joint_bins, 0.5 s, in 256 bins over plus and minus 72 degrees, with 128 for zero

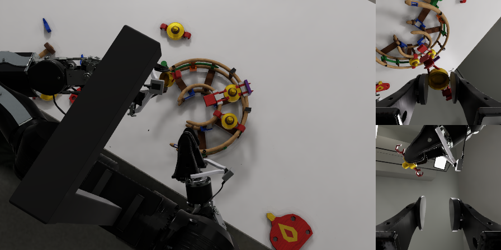R joints -16 32 -50 108 70 33 32, 190 -11 260, 75 57 35, -40 -3 91, 37. L joints -35 -59 52 132 -36 -14 52, 275 107 229, 56 -47 -69, 83 32 45, 36. Camera 38 -107 1193, 18 11 -98, 53 -85 0

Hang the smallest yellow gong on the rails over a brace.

131 130 123 128 128 126 133 115 138 135 125 102 185 122 41 0
